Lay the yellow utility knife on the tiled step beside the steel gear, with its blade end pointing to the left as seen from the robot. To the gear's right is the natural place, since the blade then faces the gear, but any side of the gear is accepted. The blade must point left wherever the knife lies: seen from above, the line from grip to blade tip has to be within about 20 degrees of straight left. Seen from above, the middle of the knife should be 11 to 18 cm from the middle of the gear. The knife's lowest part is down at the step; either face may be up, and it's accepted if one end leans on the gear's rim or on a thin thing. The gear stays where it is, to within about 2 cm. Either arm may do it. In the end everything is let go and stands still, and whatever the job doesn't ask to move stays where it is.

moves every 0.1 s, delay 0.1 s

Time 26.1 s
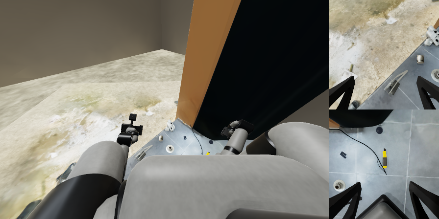C546 R620661335522594526574501433069e557606266 L444645347485566573598520502089e457607230

R501523499e501522500 L500522501e500523500
R501522499e500522500 L500522501e500523500
R501522499e500522500 L499522501e500523500
R501522499e500522500 L499522501e500523500
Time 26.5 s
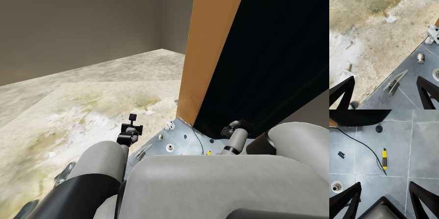C546 R620660335523594526574501433069e557606266 L444645347485566573598520502089e457607230

R501523499e501522500 L500522501e500523500
R500523499e501522500 L500522501e500523500
R501522499e500523500 L500522501e500523500
R501522499e500522501 L500522501e500523500
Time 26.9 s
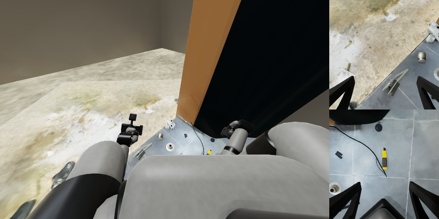C546 R620661335522594526574501433069e557606266 L444645347485566573598520502089e457607230

R501523499e500522500 L500522501e500523500
R500517500e501516500 L500516501e500517500
R500510500e501510500 L499510501e500511500
R500505500e500506500 L499505501e500506500
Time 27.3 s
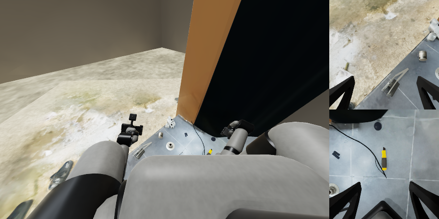C546 R620660335522594526574501433069e557606266 L444645347485566573598520502089e457607230

R501505499e500506501 L499505500e500506500
R501505499e500506501 L500505500e500507500
R501506499e500506500 L500506501e500506500
R501505499e501505500 L500504501e500505500
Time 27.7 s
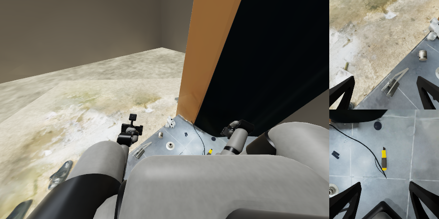C546 R620661335523594526574501432069e557606266 L444645347485566573598520502089e457607230

R501504499e501505500 L500504500e500505500
R501505499e500506501 L500505500e500506500
R501505499e500507501 L500505500e500507500
R501505499e500507501 L499506500e500507500
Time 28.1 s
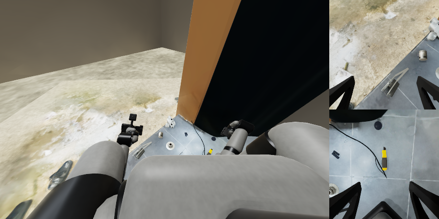C546 R620661335523594526574501432069e557606266 L444645347485566573598520502089e457607230

R501505500e501505500 L499504500e500505500
R501504500e501505501 L499504500e500506500
R501504499e500506500 L499505500e500506500
R501505499e500506500 L500506501e500506500
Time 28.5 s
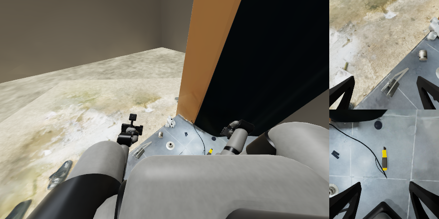C546 R620661335522594526574501433069e557606266 L444645347485566573598520502089e457607230

R501503499e500504500 L500503501e500504500
R501502500e500503501 Le500503500
R501502500e500503501 Le500503500
Re501503500 Le500503500
Re501503500 Le500503500
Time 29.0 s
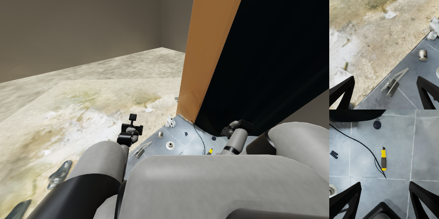C546 R620661335523594526574501432069e557606266 L444645347485566573598520502089e457607230

L499502500
R501502499 L499502500
R501502499 L499502500
hold
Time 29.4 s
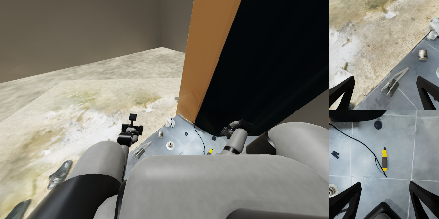C546 R620661335522594526574501433069e557607266 L444645347485566573598520502089e457607230

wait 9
R500508500e501508500 L501509500e500508500
R500515500e500515500 L501516500e500515500
R500520500e500521501 L500521500e500521500
R499522500e500522501 L500522500e500523500
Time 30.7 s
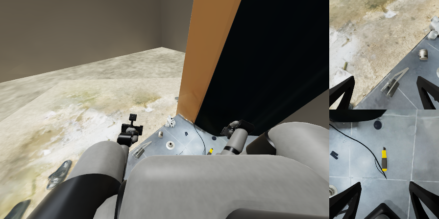C546 R620661335523594526574501432069e558607266 L444645347485566573598520502089e457607230

R499523500e500523500 L500522499e500523500
R499522500e500522501 L500522499e500522500
R499522500e500522501 L500522500e500523500
R499522500e500522501 L499522500e500523500
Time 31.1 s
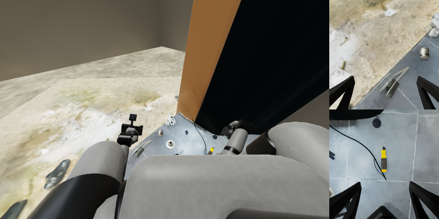C546 R620661335523594526574501432069e558607266 L444645347485566573598520502089e457607230

R499522501e500522501 L500522500e500523500
R499522501e500522501 L500522500e500523500
R499522500e500522500 L500522500e500523500
R499523500e500522500 L500522500e500523500
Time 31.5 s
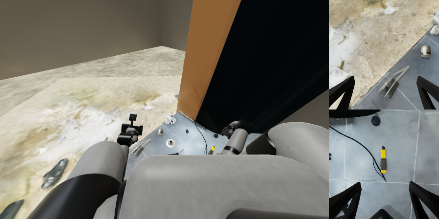C546 R620661335523594526574501432069e558606266 L444645347485566573598520502089e457607230

R499522500e500522501 L500522500e500522500
R499522501e500522501 L500522500e500523500
R499522501e500522501 L500522500e500523500
R499523500e500523500 L500522500e500523500
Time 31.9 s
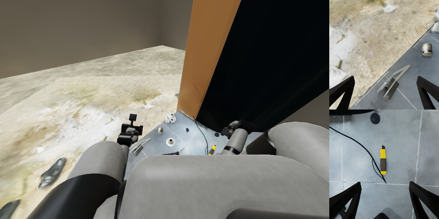C546 R620661335523594526574501432069e558606266 L444645347485566573598520502089e457607230

R499523500e500522500 L500522500e500523500
R499523500e500522500 L500522500e500522500
R499522500e500522500 L500522500e500522500
R499523501e500522501 L500522500e500523500
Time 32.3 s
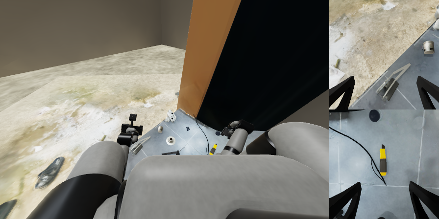C546 R620661335523594526574501432069e558607266 L444645347485566573598520502089e457607230

R499522501e500523501 L500522500e500523500
R499523500e500523500 L500522500e500523500
R499523500e500522500 L500522500e500523500
R499522501e500522500 L500522500e500522500
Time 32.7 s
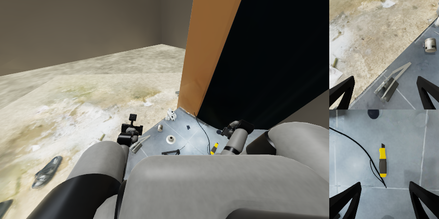C546 R620661335523594526574501432069e558606266 L444645347485566573598520502089e457607230

R499522501e500522501 L500522500e500522500
R499522500e500522500 L500522500e500523500
R499523500e500523500 L500522500e500523500
R499522501e500523501 L500522500e500523500
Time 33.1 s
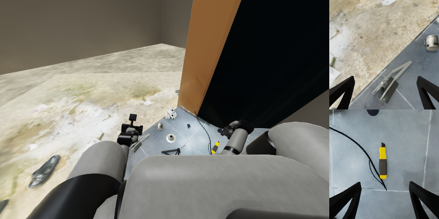C546 R620661335523594526574501432069e558606266 L444645347485566573598520502089e457607230

R499522501e500522501 L500522500e500523500
R499522500e500522501 L500522500e500522500
R499522500e500522500 L500522500e500522500
R499522501e500522501 L500522499e500523500
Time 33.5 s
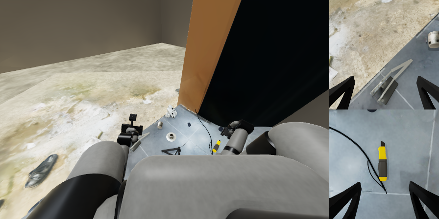C546 R620661335523594526574501432069e558607266 L444645347485566573598520502089e457607230

R499522501e500523501 L500523499e500523500
R499522501e500522501 L500522500e500523500
R499522501e500522501 L500522500e500523500
R499522501e500522501 L500522500e500522500
